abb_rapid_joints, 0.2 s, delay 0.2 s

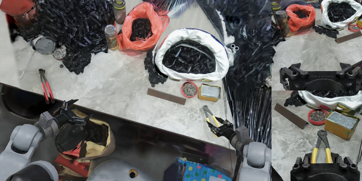R joints -47 46 7 81 12 -28 -52, 556 -248 59, 44 55 -71, 78 -62 0, 50. L joints 130 -71 -73 -137 -29 30 30, 301 330 181, 78 -23 -58, -27 -96 1, 102. Camera 160 -7 1143, 31 16 -94, 46 -89 0
T_ROB_R: MoveAbsJ [-47.1,46.4,7.1,80.9,11.8,-28.3,-51.9], vmax, fine, tool0;
T_ROB_R: g_MoveTo 49.9;
T_ROB_L: MoveAbsJ [129.6,-71.3,-73.3,-136.8,-28.7,30.3,29.9], vmax, fine, tool0;
T_ROB_L: g_MoveTo 101.8;

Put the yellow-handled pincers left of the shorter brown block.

T_ROB_R: MoveAbsJ [-47.0,46.3,7.2,81.0,11.9,-28.2,-52.0], vmax, fine, tool0;
T_ROB_R: g_MoveTo 8.5;
